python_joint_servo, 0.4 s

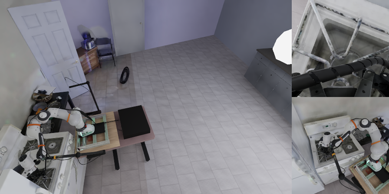R joints -6 60 70 -104 -57 130 -20, 380 567 49, -7 27 -96, 97 23 -1, 71. Camera -526 1364 1767, -19 -69 -70, -96 26 0
arm.servo_j([-0.098, 1.048, 1.218, -1.810, -0.999, 2.272, -0.352])
arm.gripper.move(0.071)

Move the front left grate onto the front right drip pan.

arm.servo_j([-0.094, 1.032, 1.211, -1.814, -0.990, 2.282, -0.353])
arm.gripper.move(0.055)
